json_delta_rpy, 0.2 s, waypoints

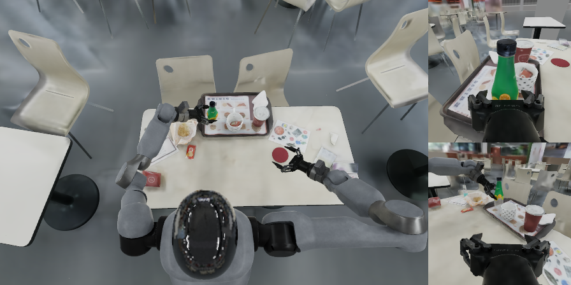R 381 -331 176, 57 68 -47, 77 -64 0, 101. L 638 -13 96, 30 -80 -52, -94 -34 0, 84. Camera -18 -14 1363, 36 0 -93, 1 -100 1

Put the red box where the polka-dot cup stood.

{"right": {"position": {"x": 0.0, "y": 0.1, "z": 0.1}, "rotation": {"roll": 0.0, "pitch": 0.1, "yaw": 0.0}, "grip": 1.00}, "left": {"position": {"x": -0.9, "y": 1.5, "z": -2.6}, "rotation": {"roll": 0.1, "pitch": 0.4, "yaw": 0.1}, "grip": 0.84}}
